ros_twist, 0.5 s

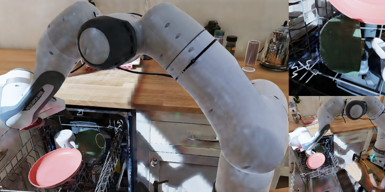R 519 458 -69, 45 -56 -69, 30 83 -48, 79. Camera -340 290 459, 87 -17 -46, -19 -98 0

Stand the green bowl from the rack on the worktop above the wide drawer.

twist: {linear: {x: -0.031, y: -0.071, z: -0.129}, angular: {x: 0.00, y: 0.49, z: -0.35}}
gripper: {position: 0.079}
